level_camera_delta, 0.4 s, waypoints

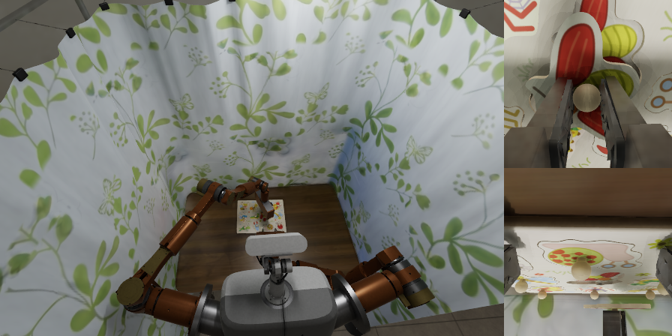R 75 1274 535, -2 71 71, -100 0 -3, 65. L 46 1248 636, 0 100 -1, 44 -1 -90, 11. Camera 1298, -2 78 62, 100 2 0

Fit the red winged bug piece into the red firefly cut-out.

R500502498498501500499 L517502498500500500489
